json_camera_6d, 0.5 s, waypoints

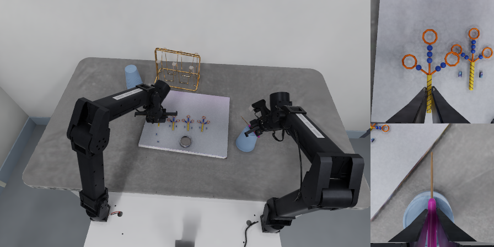R 272 18 883, -25 17 95, 87 -39 30, 8. L -116 -8 957, 4 37 93, 100 1 -4, 4. Camera 853, 2 -57 -82
{"right": {"position": [0.272, 0.018, 0.883], "rotation": [-0.425, -0.904, 0.048, 0.871, -0.393, 0.295], "gripper": 0.008}, "left": {"position": [-0.116, -0.008, 0.957], "rotation": [0.027, -0.930, 0.366, 0.999, 0.012, -0.045], "gripper": 0.004}}

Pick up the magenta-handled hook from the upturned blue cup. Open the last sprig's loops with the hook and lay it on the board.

{"right": {"position": [0.270, 0.019, 0.884], "rotation": [-0.432, -0.901, 0.047, 0.866, -0.399, 0.300], "gripper": 0.024}, "left": {"position": [-0.127, 0.007, 0.995], "rotation": [0.027, -0.934, 0.356, 1.000, 0.024, -0.011], "gripper": 0.000}}
